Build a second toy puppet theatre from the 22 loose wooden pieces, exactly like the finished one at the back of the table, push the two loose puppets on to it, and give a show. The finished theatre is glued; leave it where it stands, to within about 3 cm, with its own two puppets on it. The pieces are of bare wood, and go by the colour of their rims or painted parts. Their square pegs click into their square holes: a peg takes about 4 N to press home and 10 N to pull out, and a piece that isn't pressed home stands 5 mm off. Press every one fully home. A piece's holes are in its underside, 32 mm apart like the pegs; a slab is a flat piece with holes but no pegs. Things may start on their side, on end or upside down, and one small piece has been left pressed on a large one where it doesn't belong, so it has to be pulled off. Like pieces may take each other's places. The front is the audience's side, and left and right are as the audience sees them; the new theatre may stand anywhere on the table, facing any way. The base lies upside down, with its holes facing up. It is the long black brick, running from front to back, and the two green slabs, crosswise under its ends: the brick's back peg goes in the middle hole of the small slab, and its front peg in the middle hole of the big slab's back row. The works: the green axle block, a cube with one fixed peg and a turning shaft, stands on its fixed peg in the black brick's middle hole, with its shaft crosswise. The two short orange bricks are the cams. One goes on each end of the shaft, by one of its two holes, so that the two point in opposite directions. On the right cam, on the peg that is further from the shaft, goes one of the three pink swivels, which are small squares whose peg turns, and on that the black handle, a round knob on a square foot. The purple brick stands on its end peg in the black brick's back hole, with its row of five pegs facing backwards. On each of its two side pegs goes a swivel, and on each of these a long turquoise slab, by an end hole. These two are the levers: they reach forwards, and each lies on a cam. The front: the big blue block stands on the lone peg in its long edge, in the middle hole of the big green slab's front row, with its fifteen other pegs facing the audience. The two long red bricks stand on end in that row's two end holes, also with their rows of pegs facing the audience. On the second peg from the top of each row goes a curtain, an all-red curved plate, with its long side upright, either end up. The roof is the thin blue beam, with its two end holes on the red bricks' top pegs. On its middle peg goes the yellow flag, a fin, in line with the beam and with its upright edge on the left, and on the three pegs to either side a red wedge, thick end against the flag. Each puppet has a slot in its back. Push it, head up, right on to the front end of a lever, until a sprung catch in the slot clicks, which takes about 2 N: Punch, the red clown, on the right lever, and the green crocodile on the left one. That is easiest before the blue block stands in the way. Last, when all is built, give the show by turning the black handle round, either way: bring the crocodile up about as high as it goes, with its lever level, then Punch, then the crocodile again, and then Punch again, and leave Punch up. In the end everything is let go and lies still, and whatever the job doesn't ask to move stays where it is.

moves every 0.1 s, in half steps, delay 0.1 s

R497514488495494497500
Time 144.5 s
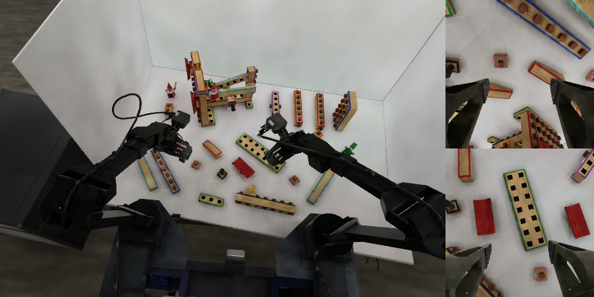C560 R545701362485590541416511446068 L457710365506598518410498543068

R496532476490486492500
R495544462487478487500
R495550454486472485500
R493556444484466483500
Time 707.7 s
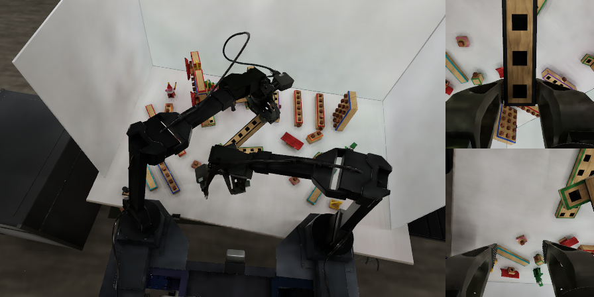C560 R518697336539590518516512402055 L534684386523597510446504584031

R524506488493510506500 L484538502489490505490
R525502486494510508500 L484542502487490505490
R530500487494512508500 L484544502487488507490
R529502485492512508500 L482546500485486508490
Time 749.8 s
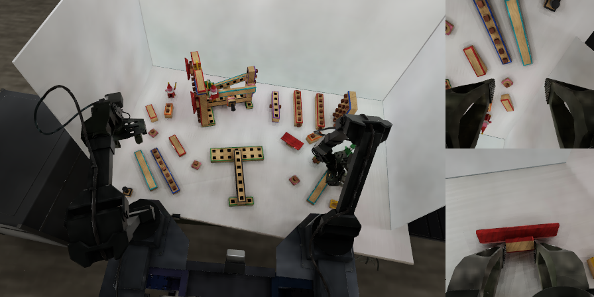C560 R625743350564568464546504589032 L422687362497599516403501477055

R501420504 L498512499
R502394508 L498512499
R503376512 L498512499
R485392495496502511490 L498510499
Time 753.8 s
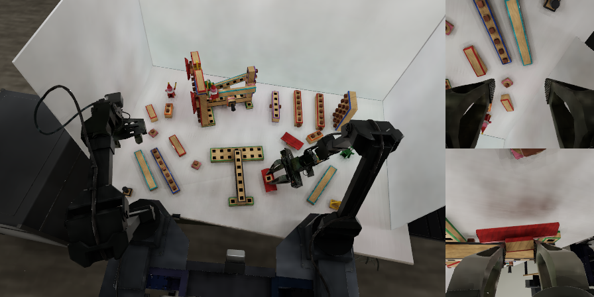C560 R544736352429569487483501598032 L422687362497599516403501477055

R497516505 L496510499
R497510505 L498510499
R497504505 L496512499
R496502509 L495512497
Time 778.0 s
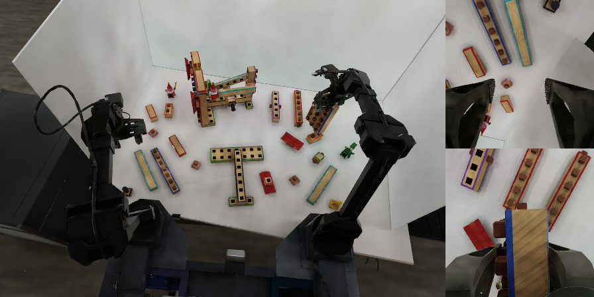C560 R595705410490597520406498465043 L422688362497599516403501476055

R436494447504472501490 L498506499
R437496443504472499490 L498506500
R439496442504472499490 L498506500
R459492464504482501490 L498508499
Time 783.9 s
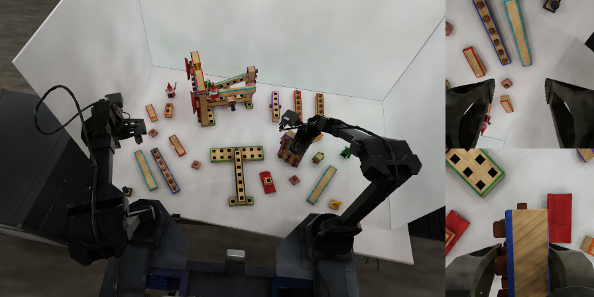C560 R568723378484597517435502424043 L422688362497599516403501476055

R497512495 L498506499
R497510497 L498506499
R497510495 L498506499
R497510497 L500506498
R499510496 L500506498
R497508497 L500506500
R497510495 L498506499
R497510495 L500506500
R497510495 L498506500
R497510497 L500506500
R497508497 L498506499
R497510497 L498506500
R497510495 L498506500
R498508499 L498504500
R497508497 L498508499
R497510495 L498508499
R497510497 L498504500
R497510497 L498508499
R497510497 L498506499
R497510497 L498506500
R499510496 L498506499
R497510495 L498506499
R499512494 L500506498
R500508498 L498506499
R497510497498500500525 L498506499
R497510497498500500525 L498506499
R499510494498500500521 L498506500
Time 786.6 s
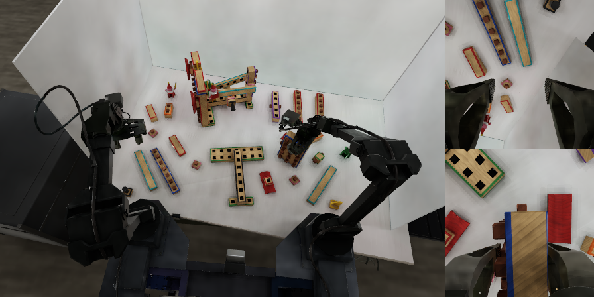C560 R568723378484597517434503425054 L422688362497599516403501476055

R497508495 L498506500
R497508495 L498506500
R498508492 L498506499
R500510492 L498506499
R498510492 L498506499
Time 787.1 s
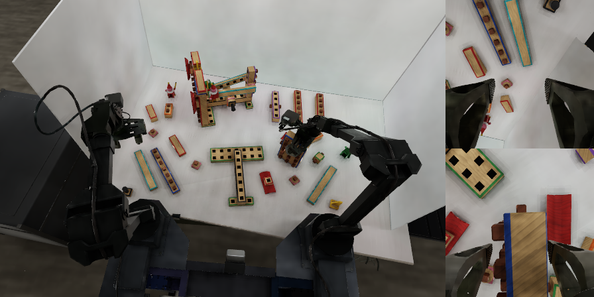C560 R568723379483597518434503425066 L422688362497599516403501476055

R499506494 L498506500
R500478502 L498506499
R499450506502500500500 L498506499
R499426513504500499495 L498506499
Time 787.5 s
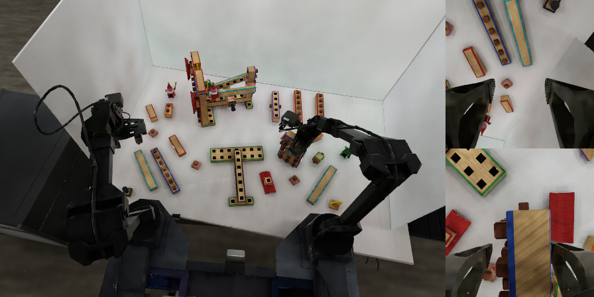C560 R568723378483597516435501424066 L422688362497599516403501476055

R498416517506500501495 L498506500
R497414515 L500506498
R501412512 L498508499
R517414531500512500500 L500506498
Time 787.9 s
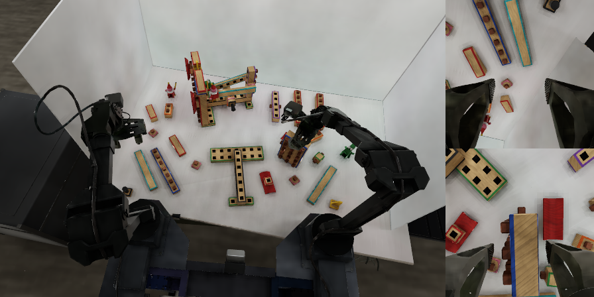C560 R568710379483597517435502424062 L422688362497599516403501476055

R533416554500522498500 L498506500
R543442570500530498500 L498506500
R549474577500534498500 L498508499
R543492572500530498500 L498506499
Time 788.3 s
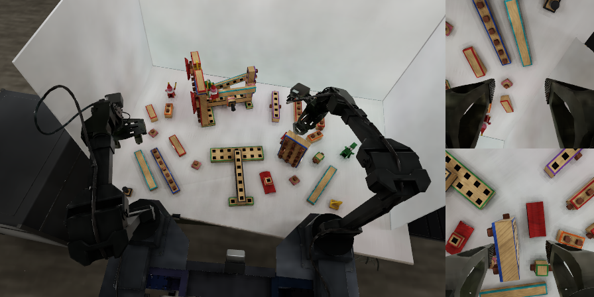C560 R572699387486597518426501433062 L422688362497599516403501476055

R545500572500530500500 L498506499
R546504575502530500500 L498506499
R547506571502530500500 L498508499
R551508570502530500500 L498506499
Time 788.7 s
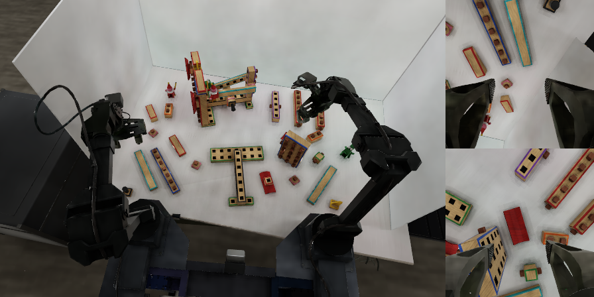C560 R578700399489598519415501447062 L422688362497599516403501476055

R551512570504532499500 L500506498
R551512568504530499500 L498508499
R554518565504530499500 L498506499
R559520566504530499500 L498506500
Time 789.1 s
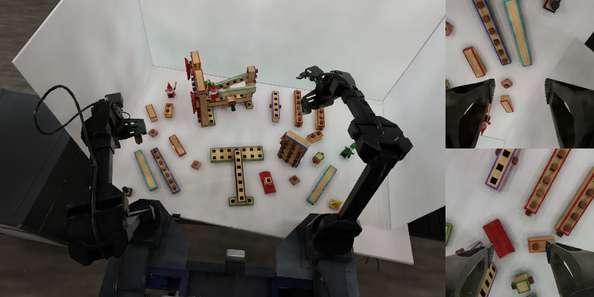C560 R585704409492598520407501463062 L422688362497599516403501476055

R558520564504530499500 L498508499
R558522563504530499500 L498506499
R559526560506532499500 L500508498
R561526558506530499500 L498506499
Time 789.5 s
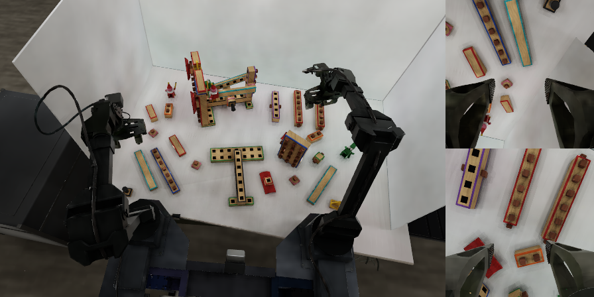C560 R593710419496598521402500480062 L422688362497599516403501476055

R563524557506530501500 L498506500
R568528554506532501500 L498506499
R565528551506530499500 L498506499
R564528547506528499500 L498506499
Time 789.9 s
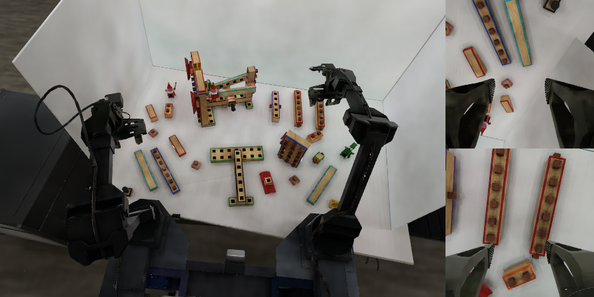C560 R601718427499598522400500498062 L422688362497599516403501476055

R559524544508526498500 L498506499
R552518537508522498500 L498506499
R548510532508518498500 L498506499
R538504524506514499500 L500506498
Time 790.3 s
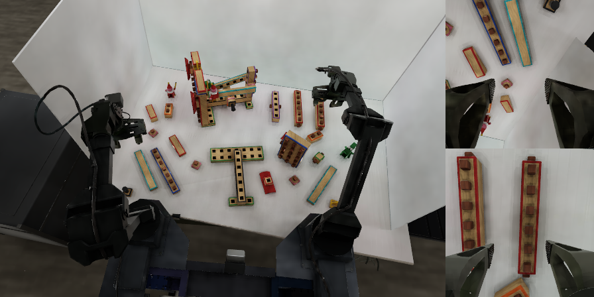C560 R609726433502597522401499511062 L422688362497599516403501476055

R530498522506510499500 L500506498
R523500517505506497500 L498506500
R520498516505504497500 L498506499
R520496516505504497500 L498506499
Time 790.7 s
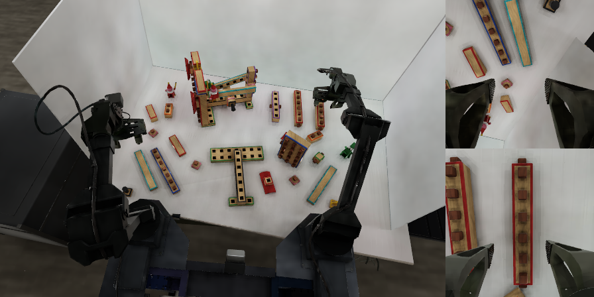C560 R611730435503597522401499515062 L422688362497599516403501476055

R520494516506504499500 L498506499
R518494516506504499500 L498506499
R518494516508506498500 L498506499
R520490514508504498500 L498506499
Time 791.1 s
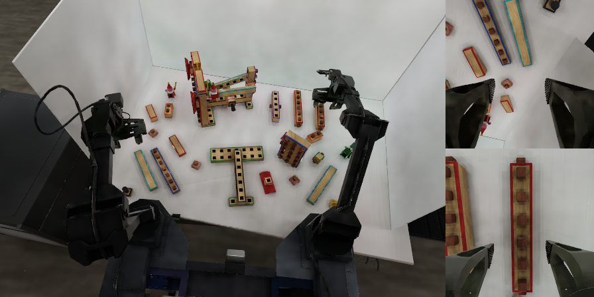C560 R611733436503597522401499516062 L422688362497599516403501476055

R518482514506504499500 L498506499
R517480512505504497500 L498508499
R516480509503504497500 L498506499
R514480509 L498506500
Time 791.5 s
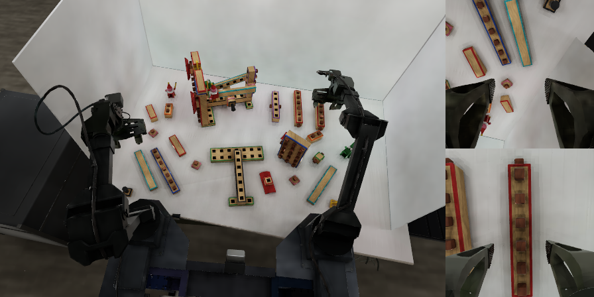C560 R612734436503597523401499517062 L422688362497599516403501476055

R512480509506502499500 L498506500
R512478509506502499500 L498506500
R514480507 L498506500
R514478507 L498506500
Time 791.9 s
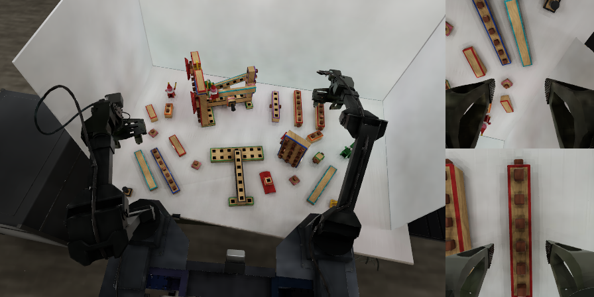C560 R612734437503597523401499517062 L422688362497599516403501476055

R514480507 L498506500
R512480507 L498506500
R516480507 L498508499
R515480505 L497508497
R514480507 L498508499
R512480506 L498506499
R514480507 L498506499
R514478507 L498506500
R516480507 L498506500
R516480507 L498506499
R514480507 L498506499
R514478507 L498506499
R514478507 L498506499
R514480507 L500508498
R514480507 L500506498
R514478507 L498506500
R514480507 L498506500
R515488511 L498508499
R518494516506502499500 L498506499
R519506520506502499500 L498506499
R520510522508502498500 L500506498
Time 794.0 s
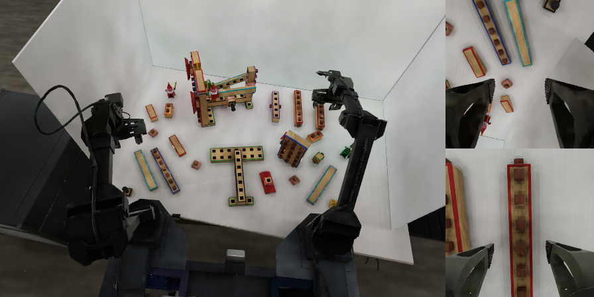C560 R612736437503597523401499517062 L422688362497599516403501476055

R517504521506502499500 L500506498
R517502519 L498506499
R516498517505502497500 L498506499
R518498514505502497500 L500506498
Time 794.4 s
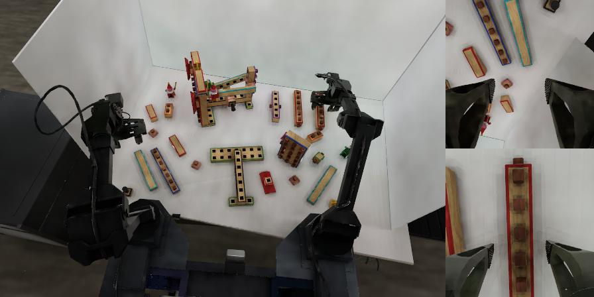C560 R612741439503597523401499517062 L422688362497599516403501476055

R516496517506502499500 L498508499
R516490517506502499500 L498506499
R514492517505502497500 L498506499
R514492517505502497500 L498506499
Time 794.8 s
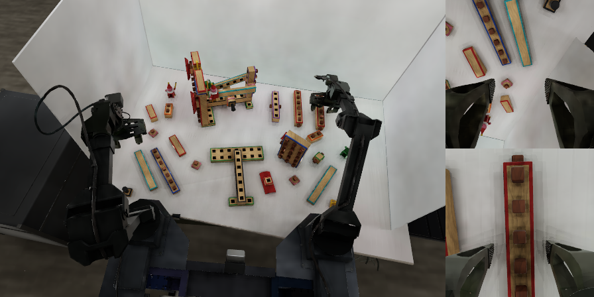C560 R612744439503597523401499517062 L422688362497599516403501476055

R516486517508502498500 L498506499
R515482513506502499500 L498506499
R513476513508502498500 L498506499
R513478511505502497500 L498506499
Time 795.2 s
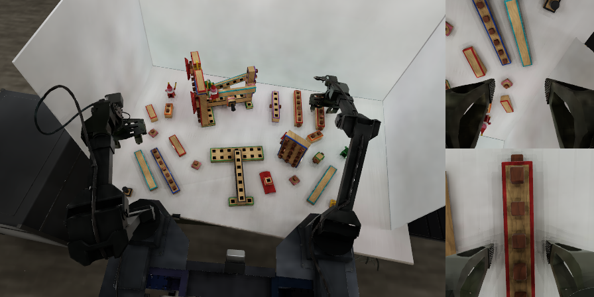C560 R613745440503597523401499517062 L422688362497599516403501476055

R512480509 L498506499
R514478509 L498506499
R512478509 L498506499
R513476511 L498506500
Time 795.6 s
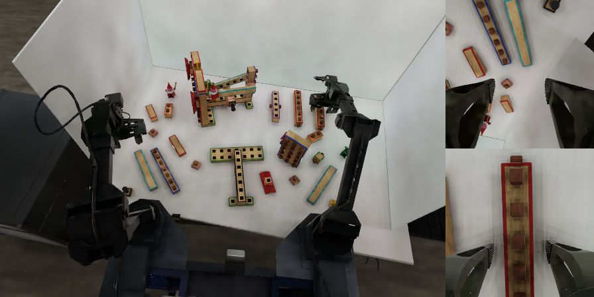C560 R613745440503597524401499517062 L422688362497599516403501476055

R512480507 L498506499
R512478509 L498506499
R512480509 L498506499
R513476511 L498506499
R511478510 L498506500
R513478511 L498506499
R514478509 L498506499
R513478511 L498506499
R511476512 L498506500
R515476511 L498506499
R513478511 L498506499
R512480507 L498506499
R514478509 L498506500
R515476511 L498506499
R514480509 L498506499
R513476511506502499500 L500506498
R513478511 L498506499
R512478509504502499460 L498506500
R512480509504500499460 L498506499
R513476511506500499460 L498508499
R513476511506502499469 L500506498
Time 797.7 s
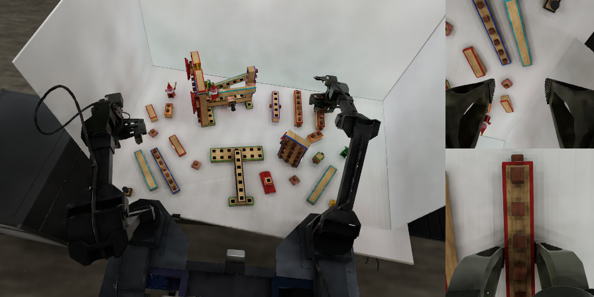C560 R613745440503597523401499517031 L422688362497599516403501476055

R511476512505502497469 L498506499
R514478509505502497469 L498506499
R515478511505502497490 L498506499
R512478509 L498506499
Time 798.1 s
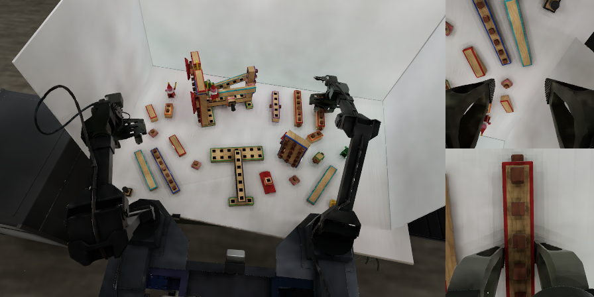C560 R613745440503597523401499517031 L422688362497599516403501476055

R513476511506502499490 L498508499
R513478511506502499490 L498506499
R512478509 L498506500
R512480509 L498506500
R511480510 L500508498
R511478510 L498506499
R513474511506502499490 L500506498
R514478509506502499490 L496506499
R512478509 L498506499
R512478509506502499490 L498506499
R512480509 L498506500
R512478509 L498506499
R511478510 L500506498
R512478509 L500506500
R511476512 L500506498
R511476510505502497490 L500506498
R513476511505502497490 L500506498
R512478509 L498504500
R516478509 L498506499
R512476509 L500506498
R512476509 L498506499
R512478507 L500506498
R512476509
R514466509 L509506502497498497500
R513454511506502499490 L518508506498498492500
R513442511506502499490 L527508510497498488500
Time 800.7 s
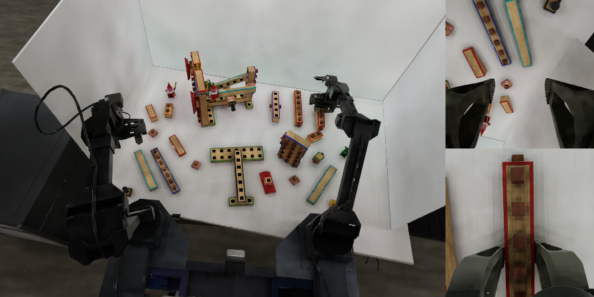C560 R613745440503597523401499516031 L422688362498599515403502476055

R515434513508502498490 L529506512497498488500
R515422519510502498490 L531504511497498486500
R515416521510502498490 L531500511499496486500
R515412521509502496490 L532496515501496485500
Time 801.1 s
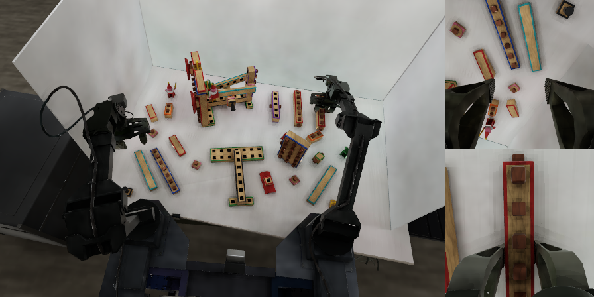C560 R612743439502598521401499516031 L427690362505599513404508474055

R518408523511502495490 L535496517501496485500
R516410523511502495490 L535496517501496485500
R518416523512502497490 L528494514499498488500
R514414524512502497490 L526494513500498490500
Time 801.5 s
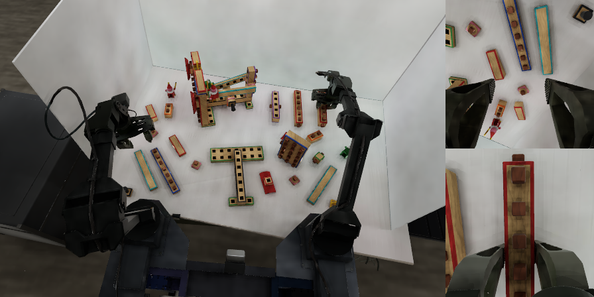C560 R613738440503598521401499516031 L432690364513598513405516472055

R515412521512502497490 L525494511500496490500
R518408523511502495490 L527494512499496488500
R518406523511502495490 L527496512499498488500
R517408521511502495490 L527496512499498488500
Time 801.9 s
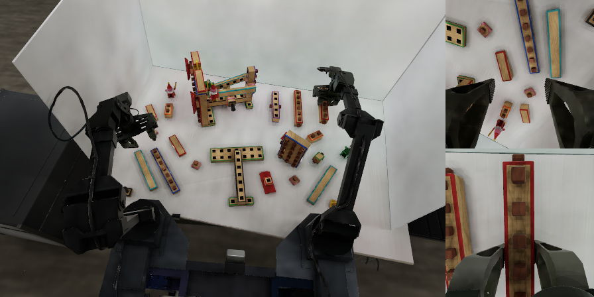C560 R613733440502598521401499516031 L436690365518597513407521469055

R515408519512502497490 L527494512500498490500
R515406521512502497490 L527494512499496488500
R515408521512502497490 L525494511500498490500
R512408518512502497490 L523494511500498490500
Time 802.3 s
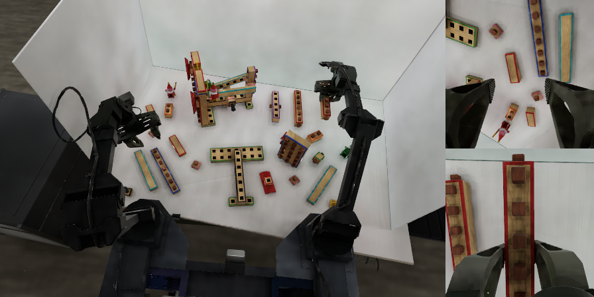C560 R613727441502598520401499515031 L440689366524596513409527467055

R513410513512502497490 L527494512499498488500
R509406514512502497490 L527494510497496488500
R511404514512502497490 L527492512497496488500
R511406514512502497490 L527492512499496488500
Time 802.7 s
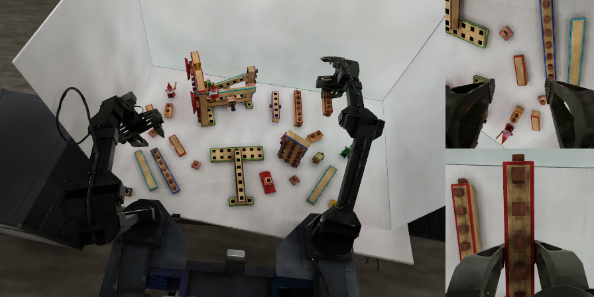C560 R613721441502598520401499515031 L443689366530595513412532465055

R509408514512502497490 L527490512499498488500
R511406512512504497490 L527492510499498488500
R509408510512502497490 L525492511500498490500
R500414508510502500490 L525492511498498490500
